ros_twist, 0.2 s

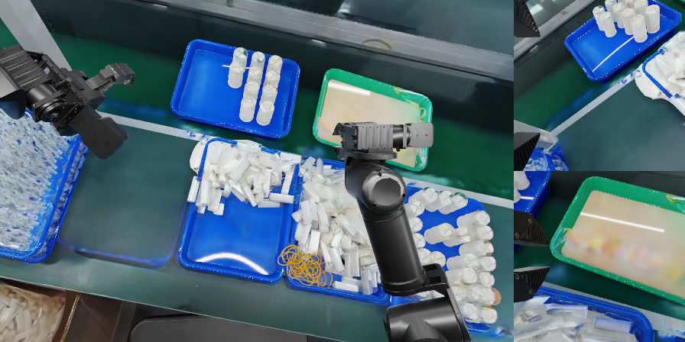R 533 -283 104, 43 -4 -90, -90 -4 -43, 27. L 550 217 245, 51 -16 -85, -52 73 -45, 107. Camera 163 16 907, 34 -11 -93, -4 -99 10

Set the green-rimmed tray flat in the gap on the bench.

right_twist: {linear: {x: 0.008, y: -0.021, z: -0.057}, angular: {x: 0.06, y: 0.08, z: -0.60}}
right_gripper: {position: 0.027}
left_twist: {linear: {x: -0.001, y: 0.004, z: 0.002}, angular: {x: 0.01, y: 0.02, z: 0.01}}
left_gripper: {position: 0.108}
